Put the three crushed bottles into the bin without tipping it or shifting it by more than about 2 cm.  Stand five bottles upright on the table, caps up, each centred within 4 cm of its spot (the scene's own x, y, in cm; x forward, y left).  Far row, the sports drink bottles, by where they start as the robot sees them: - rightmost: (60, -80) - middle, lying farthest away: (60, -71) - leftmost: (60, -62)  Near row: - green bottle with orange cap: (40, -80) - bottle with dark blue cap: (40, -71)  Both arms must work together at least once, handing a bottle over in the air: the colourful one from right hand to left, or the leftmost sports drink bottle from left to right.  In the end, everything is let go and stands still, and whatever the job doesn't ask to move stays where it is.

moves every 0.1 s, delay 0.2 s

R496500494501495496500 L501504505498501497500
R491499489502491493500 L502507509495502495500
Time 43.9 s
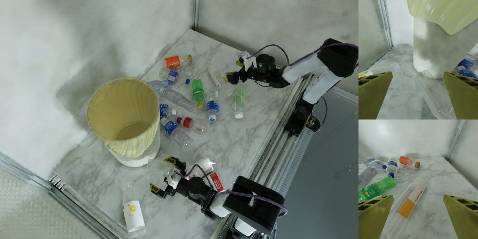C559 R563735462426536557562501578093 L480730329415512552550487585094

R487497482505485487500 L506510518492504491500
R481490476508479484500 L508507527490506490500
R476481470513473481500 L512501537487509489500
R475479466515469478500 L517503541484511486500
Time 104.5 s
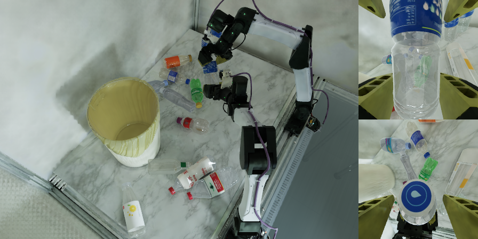C559 R532708442457590491576541551090 L535724428446535577584534543060

R498509497
R498509497
R498509497
R498509497
R498509497
R498509497
R498509497
R498508497
R499506497
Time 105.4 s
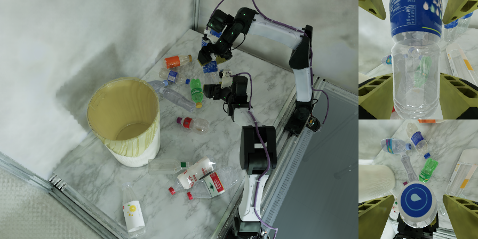C559 R532708442457590491576541550090 L535724428447535577584534543060

R499503498
hold
hold
hold
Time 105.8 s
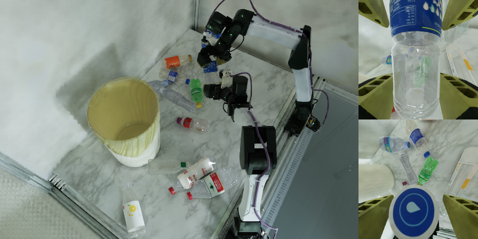C559 R532710442458590490576541551090 L535724428447535577584534543060

R500500499500500500494
R500500499500500500494
R500500499500500500488
R500500499500500500488
R501500500500500500488
R501499500500500500488
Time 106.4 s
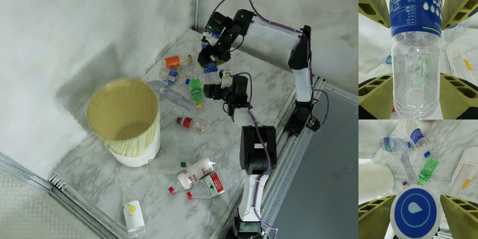C559 R531710442458590490576541551075 L535724428447535577584534543060

R501499500500500501488
R500498500500500501488
R500498500500500501488
R501497500500500501488
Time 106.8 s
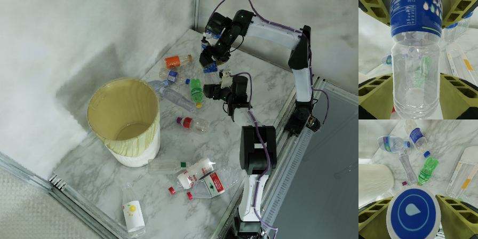C559 R531711442458590490576541551061 L535724428447535577584534543060

R501497500500500501488 L500498500
R501497500500500501494
R501496500500500501494
R501497500500500501494
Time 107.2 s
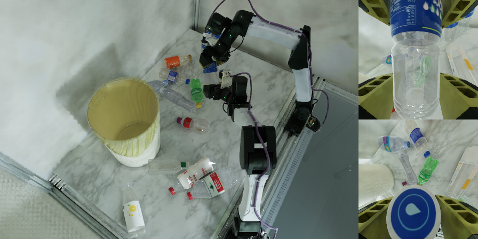C559 R531711442458590490576541551060 L535724428447535577584534543060

R501497500500500501504 L500498500
R501497500 L500498500500500500531
R501496500 L500498500500500500531
R501495500 L500498500500500500518
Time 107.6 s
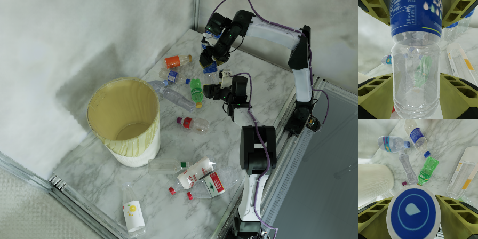C559 R531711442459590490576541551060 L535724428447535577584534543072

R500494500
R500494500
R500494500
R497491508501500503500 L505486494503499500500
R493488517502499504500 L510474488505498500500
R487488530508501505500 L515473477504498499500
R484492539512502505500 L521473468503498498500
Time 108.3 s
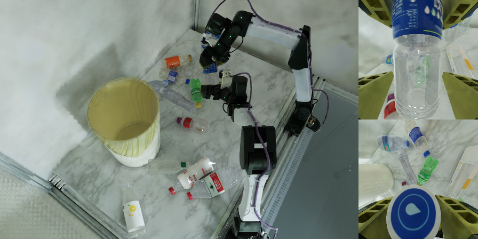C559 R531711442458590490576541551060 L535724428447535577584534543090

R494493549521506504500 L512483461501494494500
R500488557529510504500 L500495458499491489500
R500485569538513505500 L485511450495486480494
R501478576543516506500 L477521442492484473494
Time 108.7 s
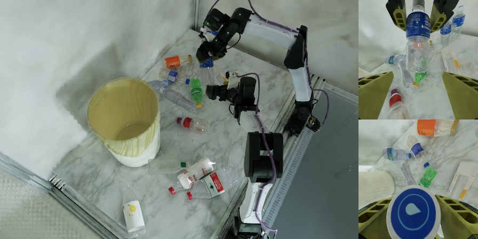C559 R527711452455589503577537552060 L540715420448533579585528545090

R496478582547518506500 L470524433492479468488
R493482584548519506500 L465525425492476465488
R492492578544519504500 L467526420491474464488
R493499572541518503500 L472528416490473463488
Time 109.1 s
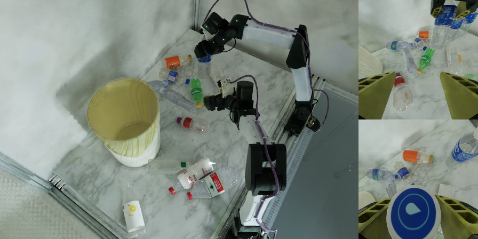C559 R526716471458582540584518552060 L532717405446549569581508558075

R493503560533516503500 L476529414490473463489
R495510548526514503500 L479530411489473463494
R499519534518511502500 L482529410489472463500
R502524524513508501500 L485527410489472463500
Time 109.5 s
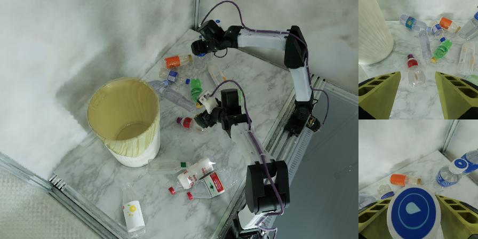C559 R524722485464565567590505544060 L521720384450568554562485577061

R502519518509505501500 L488523411489472463500
R502514515507504500500 L490521412490472463500
R501503514506503501500 L490514416491471464500
R501497514506503501500 L491507422493471465500
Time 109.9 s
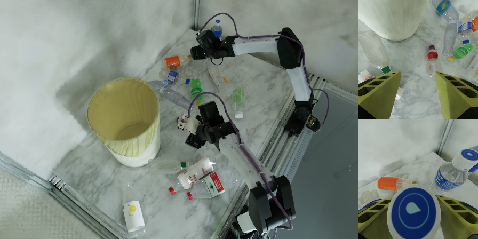C559 R524731488466562571591502541060 L510722361461584538530473591061

R502497513505503500500 L493507427492471465500
R504498512505503499500 L495510432491470464500
R505499512504504498500 L497515438489471462500
R505500512504504498500 L499519442488471460500
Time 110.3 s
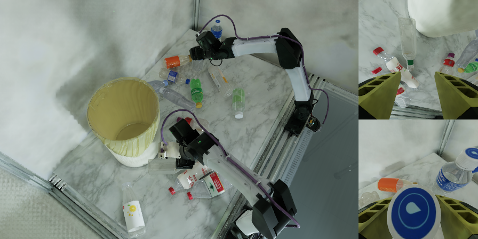C559 R523730488465560572591503541060 L499722339476593526491471595061

R505500511504503498500 L501517451489474464500
R505499511504503498500 L502514457489476468500
R505499511504503499500 L506514467491482474500
R505499511504503499500 L506516474492486478500
